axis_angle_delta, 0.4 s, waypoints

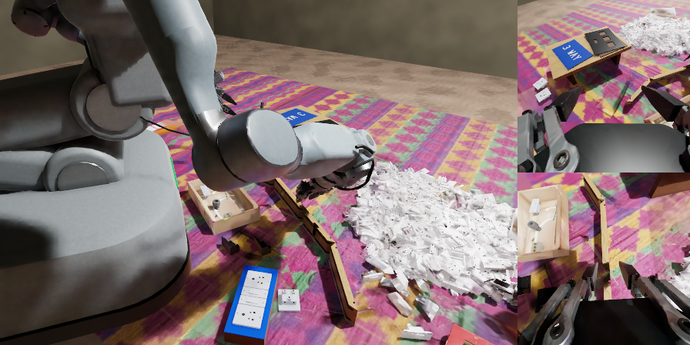R 387 -61 82, -3 58 -82, 100 5 0, 41. L 303 343 218, 78 -20 -60, -26 -96 -3, 101. Camera -5 -793 663, 28 81 -51, 95 -32 0

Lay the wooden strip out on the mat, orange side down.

right position: -0.6 1.0 -1.6; rotation: -0.38 0.25 0.89 0.2; gripper: 4.0
